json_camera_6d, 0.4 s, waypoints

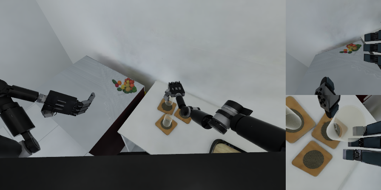R 230 24 1080, 2 75 66, -61 53 -59, 35, tips -109 -56 137, -120 -124 123, -89 -136 129, -53 -136 120. L -436 18 744, -32 -53 78, 95 -20 25, 114, tips -112 41 144, -161 174 130, -136 197 129, -110 216 121. Base. Camera 1037, 0 -59 -81
{"right": {"position": [0.230, 0.024, 1.080], "rotation": [0.793, 0.395, -0.464, -0.609, 0.535, -0.586], "gripper": 0.035, "thumb": [-0.109, -0.056, 0.137], "index": [-0.120, -0.124, 0.123], "middle": [-0.089, -0.136, 0.129], "ring": [-0.053, -0.136, 0.120]}, "left": {"position": [-0.436, 0.018, 0.744], "rotation": [-0.023, -0.821, -0.570, 0.946, -0.203, 0.253], "gripper": 0.114, "thumb": [-0.112, 0.041, 0.144], "index": [-0.161, 0.174, 0.130], "middle": [-0.136, 0.197, 0.129], "ring": [-0.110, 0.216, 0.121]}, "base": [0.000, 0.000, 0.000]}

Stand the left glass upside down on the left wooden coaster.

{"right": {"position": [0.229, 0.037, 1.098], "rotation": [0.793, 0.395, -0.464, -0.609, 0.535, -0.586], "gripper": 0.033, "thumb": [-0.109, -0.056, 0.137], "index": [-0.120, -0.124, 0.124], "middle": [-0.089, -0.136, 0.129], "ring": [-0.052, -0.136, 0.120]}, "left": {"position": [-0.436, 0.018, 0.746], "rotation": [-0.023, -0.821, -0.571, 0.946, -0.202, 0.252], "gripper": 0.114, "thumb": [-0.112, 0.041, 0.144], "index": [-0.161, 0.174, 0.130], "middle": [-0.136, 0.197, 0.129], "ring": [-0.110, 0.216, 0.121]}, "base": [0.000, 0.000, 0.000]}
